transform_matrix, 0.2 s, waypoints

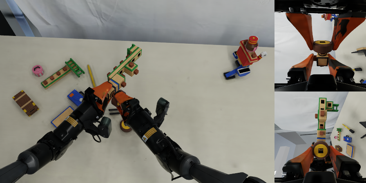R 331 25 255, 74 67 -6, -7 0 -100, 51. L 357 63 258, 82 -57 -11, -11 4 -99, 42. Camera -17 -42 989, 46 2 -89, 4 -100 0
right matrix: 0.663 -0.073 0.745 0.331 -0.747 0.000 0.665 0.025 -0.048 -0.997 -0.055 0.255; gripper: 0.051
left matrix: -0.566 -0.107 0.817 0.357 -0.824 0.039 -0.566 0.063 0.029 -0.994 -0.110 0.258; gripper: 0.042

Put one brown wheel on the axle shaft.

right matrix: 0.655 -0.071 0.752 0.334 -0.754 -0.003 0.657 0.029 -0.044 -0.998 -0.055 0.255; gripper: 0.010
left matrix: -0.563 -0.101 0.821 0.357 -0.826 0.034 -0.562 0.062 0.029 -0.994 -0.103 0.258; gripper: 0.000
